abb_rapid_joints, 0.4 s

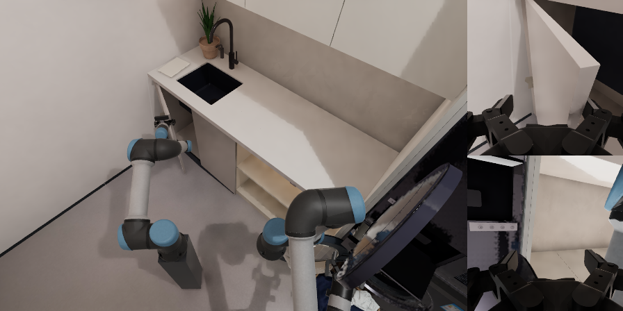R joints -356 -81 117 -29 -63 -12, -135 -507 1049, 91 -39 11, 40 90 -15, 85. L joints -179 -16 66 -202 -84 -3, 924 425 733, 88 12 -45, 13 -99 0, 85. Camera -414 -53 2114, 59 -1 -81, -1 -100 0
T_ROB_R: MoveAbsJ [-355.9,-80.8,117.1,-28.9,-63.0,-12.3], vmax, fine, tool0;
T_ROB_R: g_MoveTo 85.0;
T_ROB_L: MoveAbsJ [-179.1,-16.3,65.9,-202.3,-83.9,-3.1], vmax, fine, tool0;
T_ROB_L: g_MoveTo 84.9;

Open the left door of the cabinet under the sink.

T_ROB_L: MoveAbsJ [-178.0,-18.2,68.2,-202.4,-82.0,-4.1], vmax, fine, tool0;
